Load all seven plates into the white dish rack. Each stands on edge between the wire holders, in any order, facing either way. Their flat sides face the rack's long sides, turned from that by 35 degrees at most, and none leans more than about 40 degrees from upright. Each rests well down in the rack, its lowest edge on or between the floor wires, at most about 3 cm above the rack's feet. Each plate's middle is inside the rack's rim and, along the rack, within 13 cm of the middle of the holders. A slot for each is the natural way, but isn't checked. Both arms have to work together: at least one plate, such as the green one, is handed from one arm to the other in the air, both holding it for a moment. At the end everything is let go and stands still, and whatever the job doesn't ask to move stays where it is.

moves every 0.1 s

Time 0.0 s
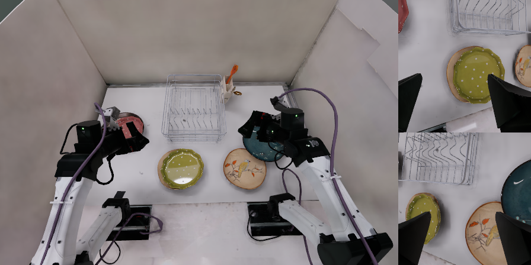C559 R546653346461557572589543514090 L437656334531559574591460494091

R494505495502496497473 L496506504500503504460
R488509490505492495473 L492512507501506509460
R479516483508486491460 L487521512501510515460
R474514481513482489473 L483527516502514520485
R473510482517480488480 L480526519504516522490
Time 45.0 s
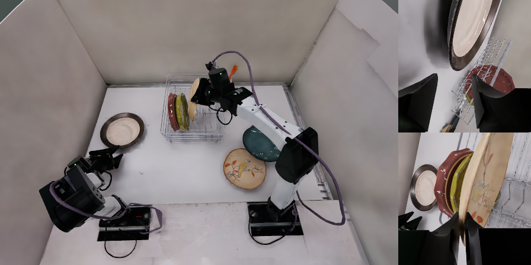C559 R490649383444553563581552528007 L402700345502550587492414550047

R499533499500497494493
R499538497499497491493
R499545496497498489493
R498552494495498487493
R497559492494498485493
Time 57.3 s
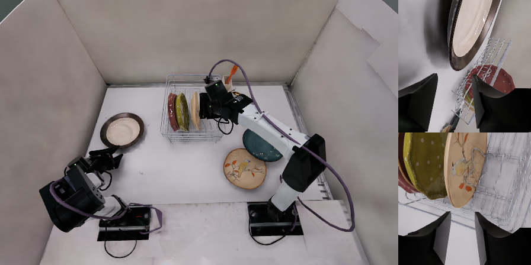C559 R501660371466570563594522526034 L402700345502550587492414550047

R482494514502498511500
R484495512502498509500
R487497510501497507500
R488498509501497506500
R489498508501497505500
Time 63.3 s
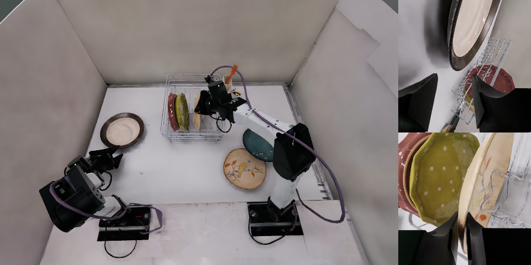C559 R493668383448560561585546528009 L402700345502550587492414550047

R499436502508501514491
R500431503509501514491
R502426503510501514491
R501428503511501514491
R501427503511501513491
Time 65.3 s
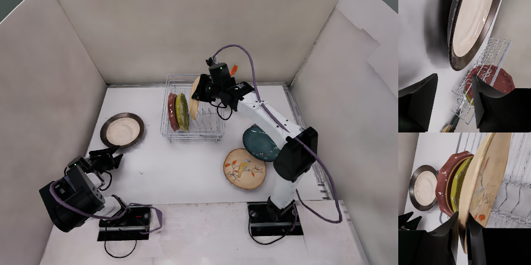C559 R491646384446555563582550527010 L402700345502550587492414550047

R486467502506500508491
R487465501507500508491
R488465501507499509491
R489464501507499509491
R490464502507499509491
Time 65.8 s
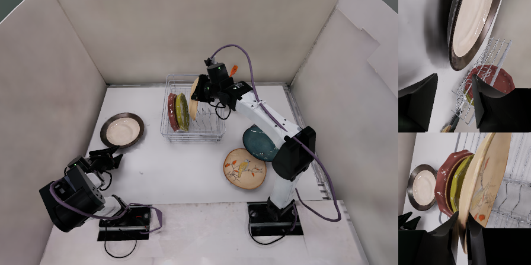C559 R490646384447556563583550526010 L402700345502550587492414550047

R490464502507499509491
R490467502507499509491
R492474501506499507491
R494481500505499505491
R497485499504499504491
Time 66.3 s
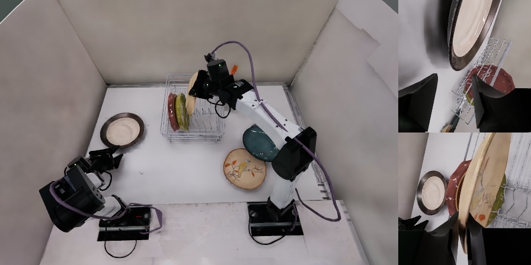C559 R488641385444551565580553527010 L402700345502550587492414550047

R499487499503499503491
R500489498502499502491
R501491498
R502493497
R502493498
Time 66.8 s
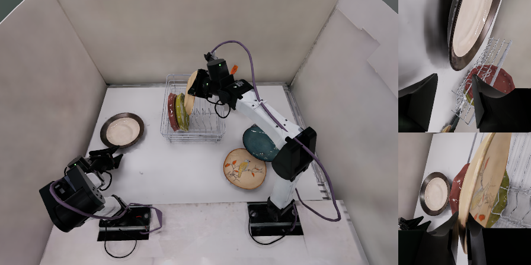C559 R487640385443549566579554529010 L402700345502550587492414550047

R502494498
R502495498
R502497499
hold
R501502500
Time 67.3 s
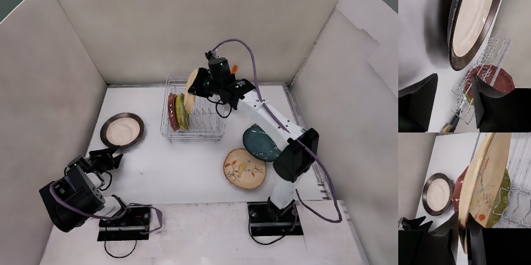C559 R487637384442548566578554530010 L402700345502550587492414550047

R501503500
R501504500
R501504500
R501503500
R501504500
R501503500
R501503500
R498506501501501498491
R496509501502501497491
R491513500503501496491
R487518498503500496491
R488524498503500496491
R492530500502500497491
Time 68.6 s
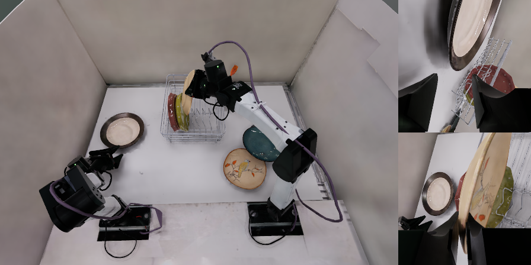C559 R484639383441547566579553532010 L402700345502550587492414550047

R497533503501501497491
R501530504501502498491
R501525505502502498491
R501522505503502499491
R501517504503502499491
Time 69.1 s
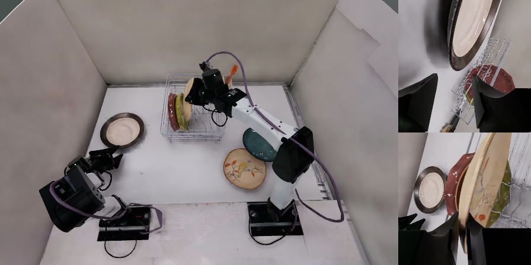C559 R484649382442550565580552531010 L402700345502550587492414550047

R502516503503502498491
R503513503503501498491
R504514502502501498491
R505516501502501497491
R506518500501502497491
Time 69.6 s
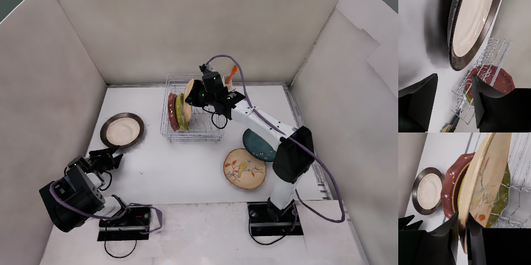C559 R484650383442548566580551532010 L402700345502550587492414550047

R507520500500502496491
R507520500499502496491
R506519500499502496491
R506519500498502496491
R506519500498502496491
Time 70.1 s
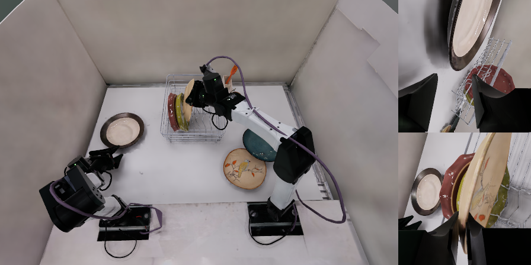C559 R484651383442547567580551533010 L402700345502550587492414550047

R506518500498501496491
R506518500498501496491
R505516500498501497491
R503510500
R501504501
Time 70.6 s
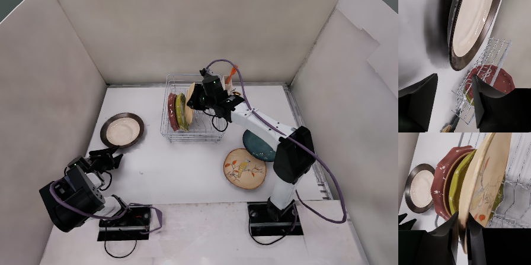C559 R485655382444551566581549531010 L402700345502550587492414550047

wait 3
R502503502501501498491
R506507503502501496491
R506514503502501495491
R505519502501501493491
R502521501501500493491
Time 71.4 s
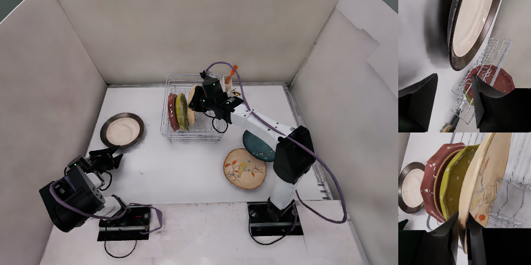C559 R487659382447553567584545531010 L402700345502550587492414550047

R499521502501500493491
R498527503501501492491
R497533502500501490491
R494538502499501490491
R492542502497501489491
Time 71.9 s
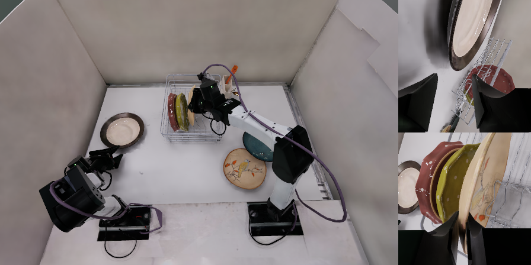C559 R486662383450553568586540533010 L402700345502550587492414550047

R493541502497501491491
R493536500497500492491
R495527500497500494491
R496520500498500496491
R496517500498500497515
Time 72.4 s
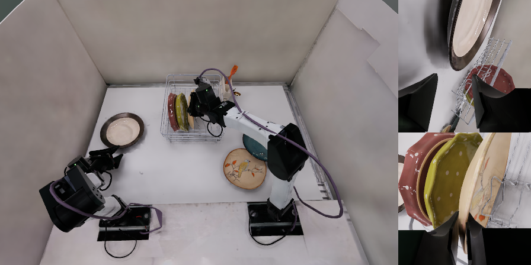C559 R485667383453556568588535532010 L402700345502550587492414550047

R496516500498500497515
R496516500498500497513
R498521495495499495500
R503524488492499493500
R506525484491499493500
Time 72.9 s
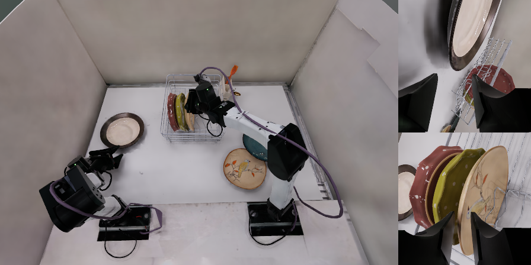C559 R484664385451550571587537534023 L402700345502550587492414550047

R512519475491499492500
R518513467491499492500
R527509457491499488510
R532510452490499483510
R527522460489499482507
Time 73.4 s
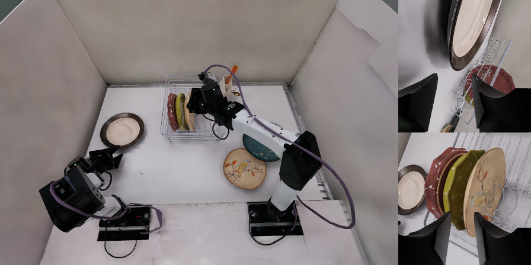C559 R488653378450546573586536536033 L402700345502550587492414550047

R532535460487499476506
R538547458486500469506
R535553463484500471505
R531548466485500474500
R536545465487500474500
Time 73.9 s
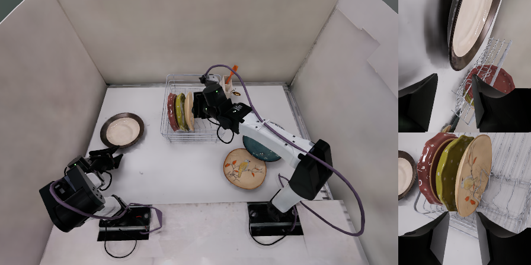C559 R495652371458553573591522536038 L402700345502550587492414550047

R544546460487500470500
R544545458488499470500
R547543457488499469500
R550546457489499467500
R543547464488499471500
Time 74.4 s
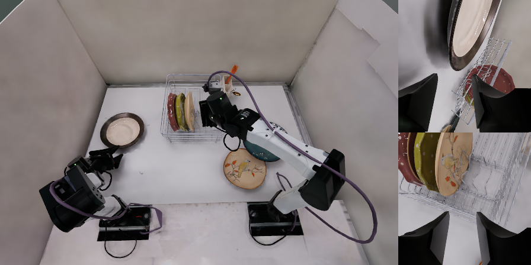C559 R505654362469560574593504536038 L402700345502550587492414550047

R541547465487499472500
R544547466488500471500
R550550461488500469500
R544547464488499472500
R543543466489499473500
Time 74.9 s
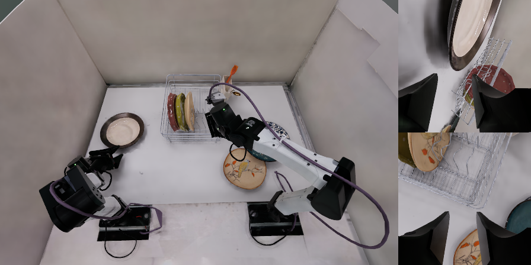C559 R515659355479564574592488537038 L402700345502550587492414550047

R546543467490499471500
R552549463490499468500
R554549462489499467500
R556549463490499466500
R557548465491499465500
